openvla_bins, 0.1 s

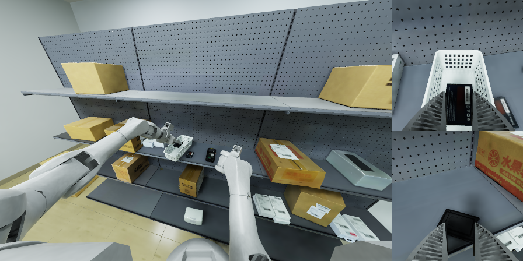R 274 224 736, 45 28 85, 81 27 -52, 44. L -146 96 878, 33 30 89, 90 20 -40, 42. Base. Camera 592, 0 -89 -46

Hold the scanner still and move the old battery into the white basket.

128 128 128 128 128 128 184 128 139 134 128 128 128 69 128 128 128
